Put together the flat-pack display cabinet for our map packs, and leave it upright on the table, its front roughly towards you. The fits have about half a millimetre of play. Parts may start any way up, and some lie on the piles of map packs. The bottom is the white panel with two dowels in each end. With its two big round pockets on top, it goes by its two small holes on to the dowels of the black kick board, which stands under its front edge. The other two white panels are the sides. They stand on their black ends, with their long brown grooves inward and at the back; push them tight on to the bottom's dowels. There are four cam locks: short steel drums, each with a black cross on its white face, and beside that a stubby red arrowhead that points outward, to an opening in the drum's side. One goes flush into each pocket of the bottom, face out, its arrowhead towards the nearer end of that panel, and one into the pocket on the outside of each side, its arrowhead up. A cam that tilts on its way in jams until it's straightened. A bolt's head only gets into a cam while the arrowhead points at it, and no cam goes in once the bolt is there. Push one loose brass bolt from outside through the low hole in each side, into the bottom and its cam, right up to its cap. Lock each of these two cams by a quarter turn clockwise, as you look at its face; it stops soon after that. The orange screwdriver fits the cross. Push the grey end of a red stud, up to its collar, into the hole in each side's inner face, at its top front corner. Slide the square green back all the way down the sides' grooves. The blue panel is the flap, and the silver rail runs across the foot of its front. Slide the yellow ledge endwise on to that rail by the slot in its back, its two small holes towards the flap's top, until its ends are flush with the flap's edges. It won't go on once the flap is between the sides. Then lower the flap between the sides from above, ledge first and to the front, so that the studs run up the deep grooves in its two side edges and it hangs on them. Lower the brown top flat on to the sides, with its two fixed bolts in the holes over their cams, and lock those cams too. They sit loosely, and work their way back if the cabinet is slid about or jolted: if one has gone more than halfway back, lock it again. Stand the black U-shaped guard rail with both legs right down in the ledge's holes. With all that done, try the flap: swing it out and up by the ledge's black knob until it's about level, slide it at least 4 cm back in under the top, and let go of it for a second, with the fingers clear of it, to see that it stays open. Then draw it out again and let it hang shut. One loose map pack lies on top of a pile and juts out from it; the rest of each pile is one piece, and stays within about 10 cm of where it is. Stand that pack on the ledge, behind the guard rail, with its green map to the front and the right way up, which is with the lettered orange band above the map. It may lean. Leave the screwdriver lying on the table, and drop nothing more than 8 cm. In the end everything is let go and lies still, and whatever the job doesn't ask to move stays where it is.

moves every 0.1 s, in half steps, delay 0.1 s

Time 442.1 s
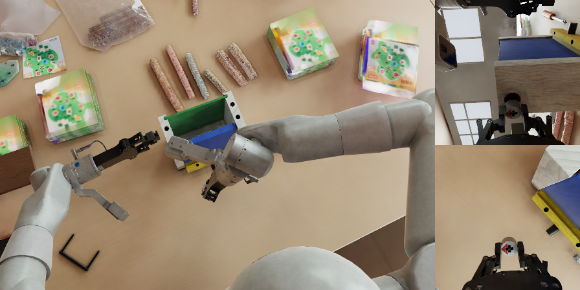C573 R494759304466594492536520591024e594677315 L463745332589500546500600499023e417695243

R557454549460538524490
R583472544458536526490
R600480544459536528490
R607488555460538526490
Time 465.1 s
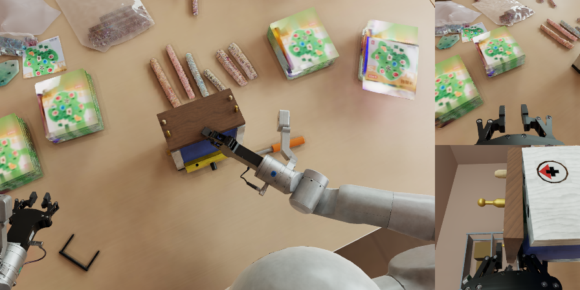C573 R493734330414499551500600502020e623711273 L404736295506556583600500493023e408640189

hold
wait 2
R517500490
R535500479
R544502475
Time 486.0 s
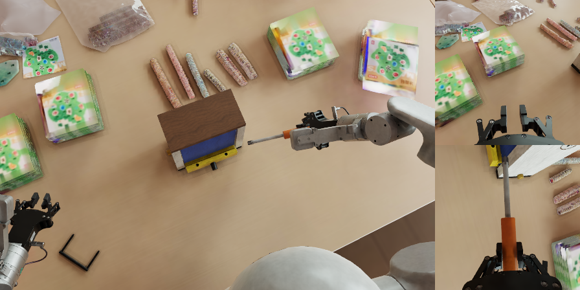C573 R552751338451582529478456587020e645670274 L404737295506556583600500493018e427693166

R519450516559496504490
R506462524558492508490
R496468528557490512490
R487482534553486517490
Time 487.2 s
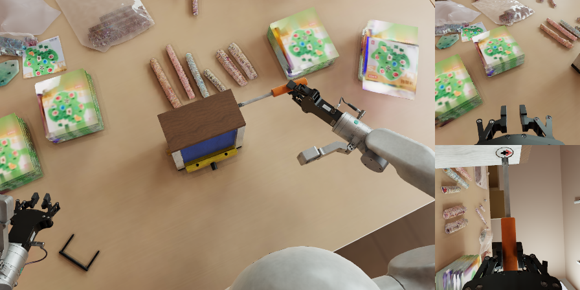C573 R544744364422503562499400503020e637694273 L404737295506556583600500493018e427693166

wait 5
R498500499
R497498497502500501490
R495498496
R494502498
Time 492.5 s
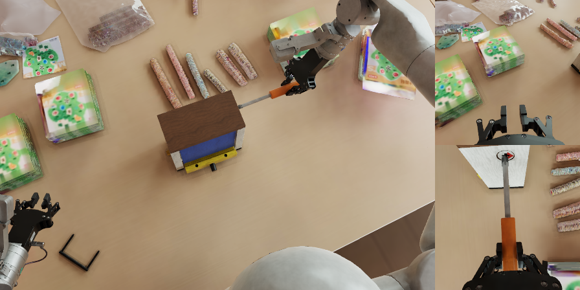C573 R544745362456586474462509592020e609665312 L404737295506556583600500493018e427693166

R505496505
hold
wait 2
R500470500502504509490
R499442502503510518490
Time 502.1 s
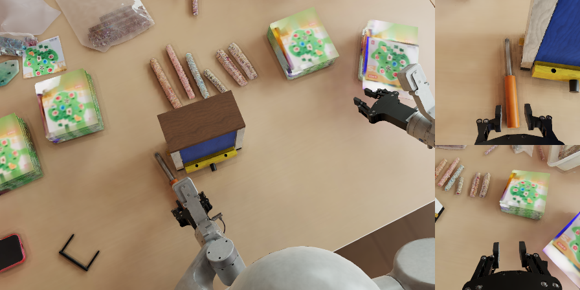C573 R585736353446555564576500565029e648645258 L481772299462571560584500554033e461731195

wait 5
L490514512
L483526522500498500500
L477534529e531504500
L479534531e540504497
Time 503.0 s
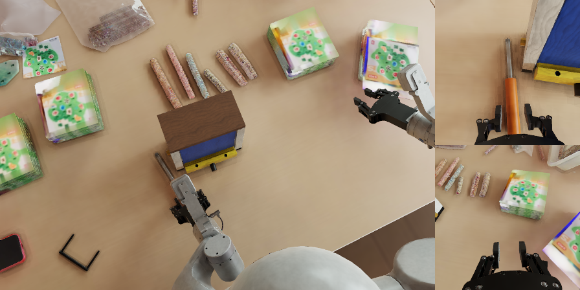C573 R585736353446556564576499565029e648645258 L479775303462570560584500554033e462731196

L484536520499496498494
L484530520500498500494
L490514514500500500490
L495504505500500500493e521500493
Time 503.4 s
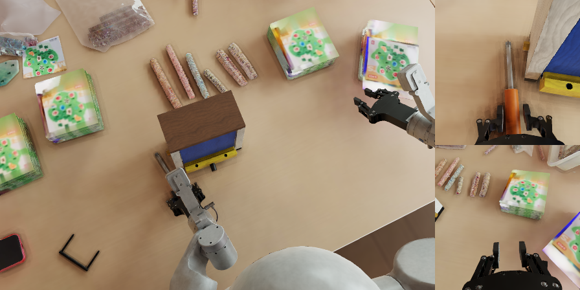C573 R585736353446556564576499565029e648645258 L476781307461571559584500555027e467732196

L499502502500500500474e521500491
L503504497498498499477
L501502498500500500481
L502504499500500500481
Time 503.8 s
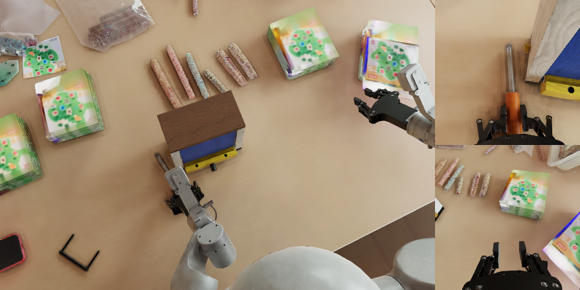C573 R585736353446556564576499565029e648645258 L475781308461570559584500555019e469732196

L500502500500500500481
L502502499
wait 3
L501484498
L500464500
L490438506502508499490
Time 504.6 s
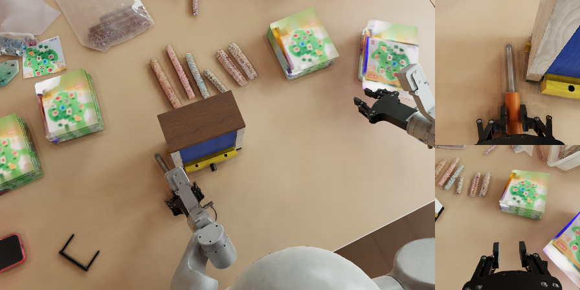C573 R585736353446556564576499565029e648645258 L475780307461571559584501555020e469732195

L478426511502516499490e495496482
L439436516502538501490e431484471
L416452520502556499490
L392454522505562504490
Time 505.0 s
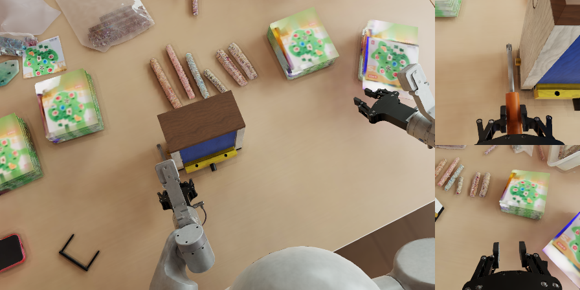C573 R585736353446556564576499565029e648645258 L471769309478572566594497534020e459728192

L400452522503564503490
L409454522501562504490
L415458522499562504490
L425460525498562501490
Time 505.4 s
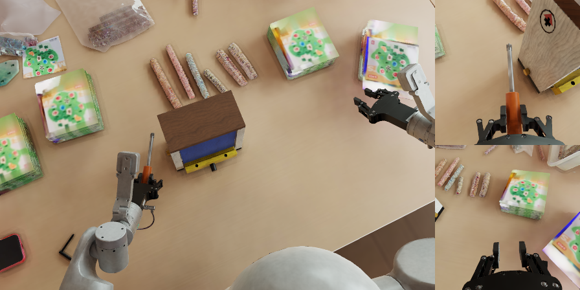C573 R585736353446556564576499565029e648645258 L455762312514572568599494485020e425711193

L428464526498562499490
L438468528499558496490e459454565
L455476521498536499490
L460472526499538496490
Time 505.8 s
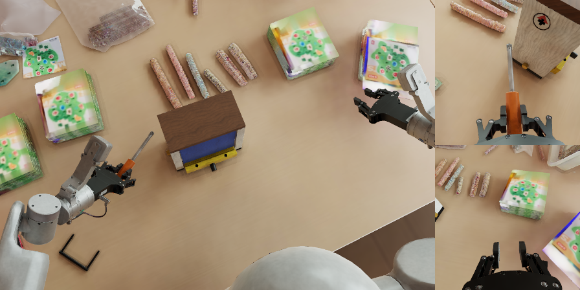C573 R585736353446556564576499565029e648645258 L443757315543573553584490446019e410696204

L467468530501558490490
L454462547503562490490
L477458554510562494490
L496452559515560498490
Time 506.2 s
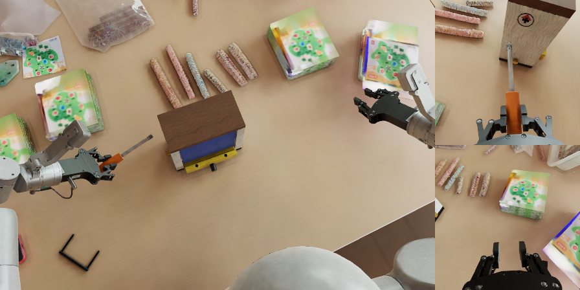C573 R585736353446556564576499565029e648645258 L437752320566569530553485417019e410693222

L512458524518534509490
L508464492523516523490e460410472
L510476488515502513490e466432466
L500496484500502506490
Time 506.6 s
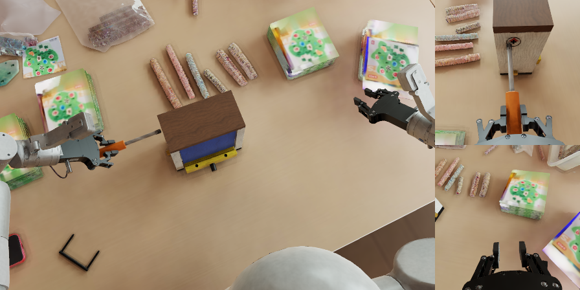C573 R585736353446556564576499565029e648645258 L439745324567569526536499407019e407683232

L503498497
L504496501
L504496501
L504496501
L504496501
L504498501
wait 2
L503498503510502503490
L507498506519502505490
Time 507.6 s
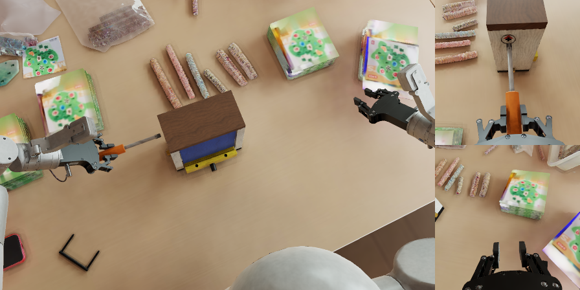C573 R585736353446556564576499565029e648645258 L440745323566570526535501406019e406679230

L502500501512500503490
L502500499
L502500501
L504500501
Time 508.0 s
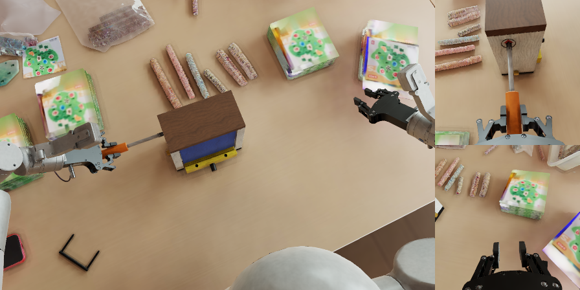C573 R585736353446556564576499565029e648645258 L441745324565570530535508407019e405679228

L503500503
L503500503
L503500503e498488506
L503500503e498486506
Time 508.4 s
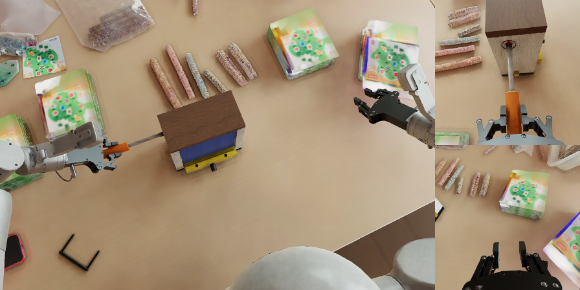C573 R585736353446556564576499565029e648645258 L442745324565570530535508407020e405679228

hold
hold
hold
hold
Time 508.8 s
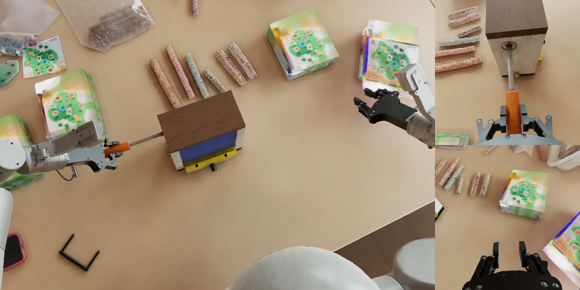C573 R585736353446556564576499565029e648645258 L442745324565570530535508407020e405677228

L500500500507500504490
L502500501513500506490
L501500498523500508490
L498502499530500510490
L499500498530500510490
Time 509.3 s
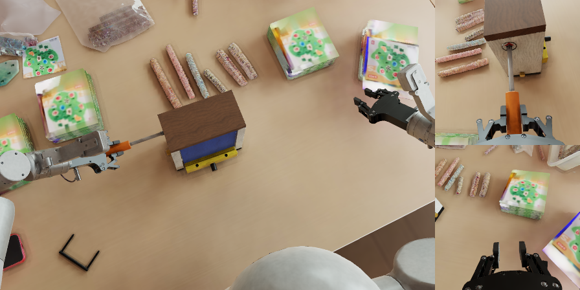C573 R585736353446556564576499565029e648645258 L443745325561568539534522409019e404677224

L499500496530500510490
L499500496530500510490
L499500496530500510490
L499502498530500510490
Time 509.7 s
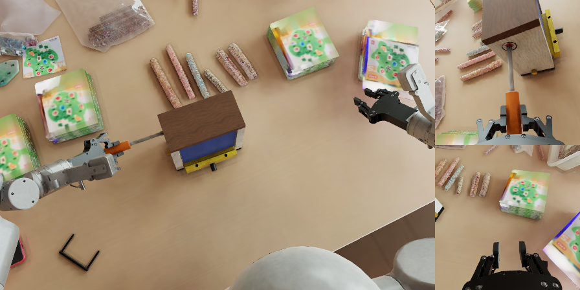C573 R585736353446556564576499565029e648645258 L442745325556562555530546417019e403676215

L499502496530498510490
L499502496530498510490
L499502496530500510490
L499502498530500510490
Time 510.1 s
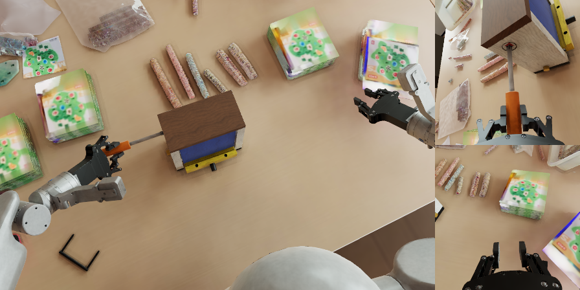C573 R585736353446556564576499565029e648645258 L443745325551552569525567430019e402675209

L499502498530498510490
L499502498530498510490
L499502498528500510490
L499502498528500510490
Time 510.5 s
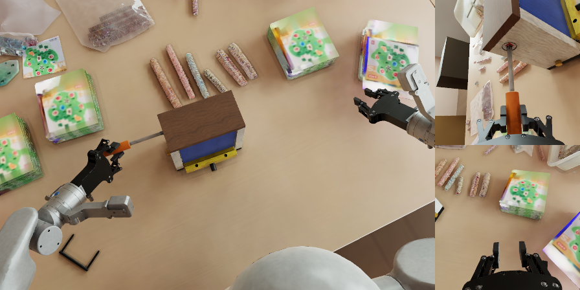C573 R585736353446556564576499565029e648645258 L443744325547539579519583448019e403677207

L499502498530500510490e507524491
L501502498530500510490e508530494
L500504500530498510490
L500504500530498510490
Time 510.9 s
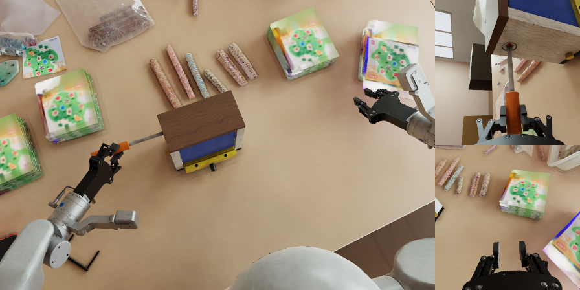C573 R585736353446556564576499565029e648645258 L442744325544523586511594469019e404681206

L500502500530500510490
L500502500530500510490
L499502502531498509490
L499502502533498509490
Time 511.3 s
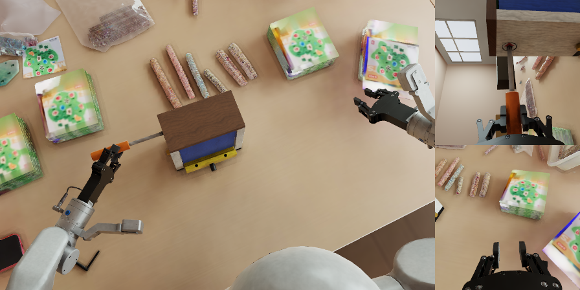C573 R585736353446556564576499565029e648645258 L442744325543507590502600492019e406686208

L499502502532500511490
L499502502525500509490
L499500502517500505490
L498500501504500501490
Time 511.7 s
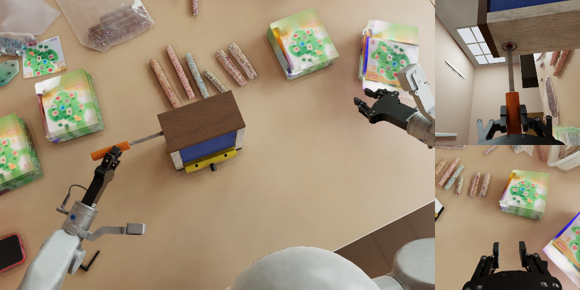C573 R585736353446556564576499565029e648645258 L442745325544491590495599512019e408692211

L498500499490498497490
L492498498492498498490
L488498497
L479498494
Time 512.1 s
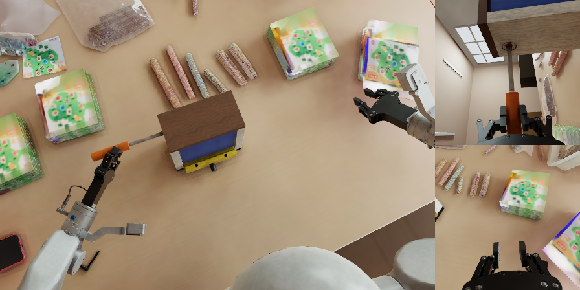C573 R585736353446556564576499565029e648645258 L442745324543493590497599509019e408692210

L467498491
L475500493
L490500499
hold
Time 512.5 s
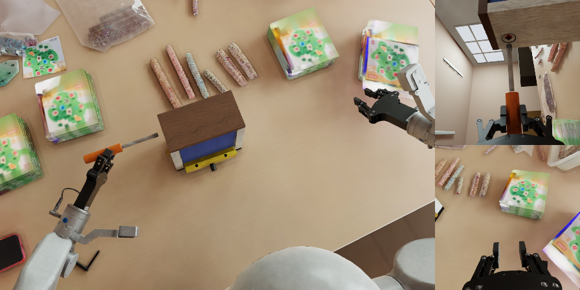C573 R585736353446556564576499565029e648645258 L438745323543493590497599509019e408691210

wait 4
L497498495497498497490
L499500487492496492490
L499502437470488473490
L501504392450478455490
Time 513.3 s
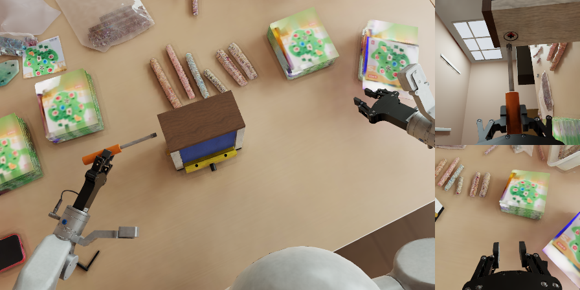C573 R585736353446556564576499565029e648645258 L437744321539496592503600504019e407688207

L503506368443478451490
L510508368443480451490
L506510375446478454490
L505512383448478456490
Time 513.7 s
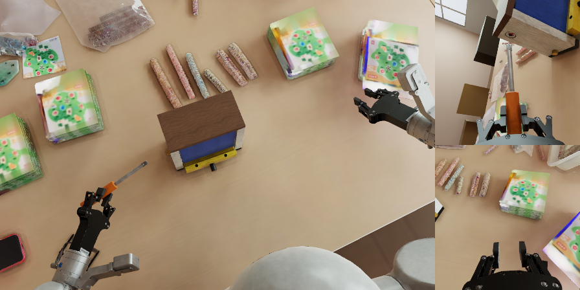C573 R585736353446556564576499565029e648645258 L437745296526521594540587470019e405667191

L504526402450480457490
L504536418452480458490
L504554441453480460490
L504566457455482461490
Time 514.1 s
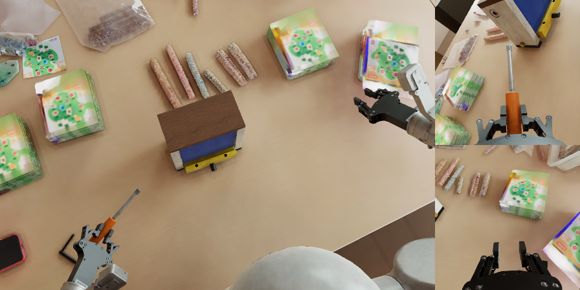C573 R585736353446556564576499565029e648645258 L437751277522548585570553452019e407653186

L504582478455482461490e491526516
L502596492455480461490e488552522
L507584498463484467490
L504564501473488476490
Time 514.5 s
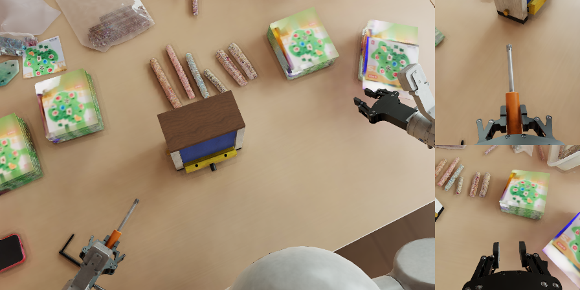C573 R585736353446556564576499565029e648645258 L437769273528567569587513452019e405657188

L501532502487494488490
L501508502
hold
hold
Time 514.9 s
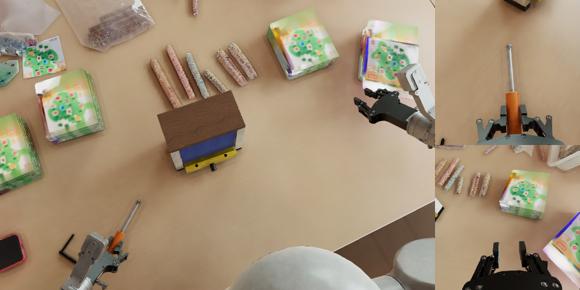C573 R585736353447556564576499565029e648645258 L438775273531570564589502455019e405663189

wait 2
L500518500501502498490
L500534500504502495490
L502532499
L504526493
L503512497
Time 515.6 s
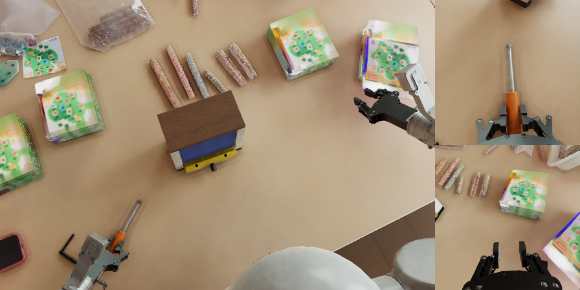C573 R585736353447556564576499565029e648645258 L437780274533568565589501454019e405667190

L501504496
L502504494
L502504494
L502504494
L502504494
L502504494
L501502496
L501502496
